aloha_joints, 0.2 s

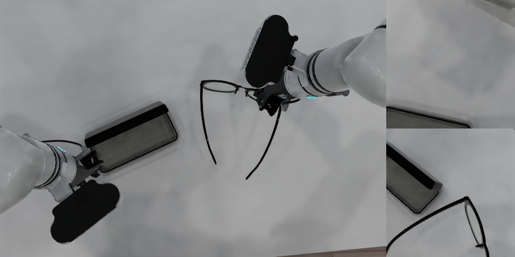R joints 40 97 -101 -86 -130 -86 157, 406 -151 146, 24 25 -94, 83 -55 7, 3. L joints -35 -106 103 94 140 101 -68, 320 163 115, 8 -10 -99, -44 89 -12, 19. Camera 150 12 924, 26 -5 -96, -17 -98 0
[-0.614, -1.856, 1.791, 1.634, 2.437, 1.758, -1.185, 0.31, 0.696, 1.689, -1.757, -1.499, -2.269, -1.508, 2.738, 0.05]

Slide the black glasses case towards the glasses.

[-0.627, -1.875, 1.849, 1.655, 2.500, 1.744, -1.196, 0.29, 0.721, 1.665, -1.732, -1.429, -2.239, -1.494, 2.683, 0.00]
